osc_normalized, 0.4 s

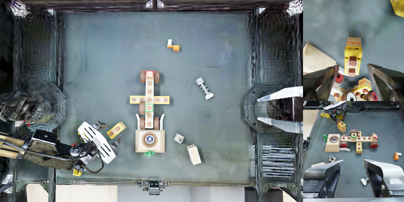R -2 -259 316, 0 80 -61, 100 0 0, 36. L -92 160 77, 15 -20 -97, 71 70 -3, 51. Camera -1 1 700, 4 2 -100, 1 -100 -2

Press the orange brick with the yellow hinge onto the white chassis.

[0.001, -0.001, -0.003, -0.007, -0.002, -0.001, -0.15, 0.001, -0.016, -0.103, 0.016, -0.010, -0.030, -0.71]
